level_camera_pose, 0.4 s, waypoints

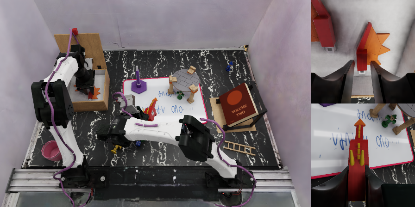R -44 789 405, 27 39 88, 90 -42 -9, 20. L -320 853 572, 1 98 21, 100 -2 6, 28. Camera 930, 1 86 51, 100 -1 0
R489697351527539588590458491020 L420713393501598521600498506028

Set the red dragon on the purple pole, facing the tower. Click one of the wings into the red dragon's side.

R489696351526538589591459491000 L420714392499599517600500506029
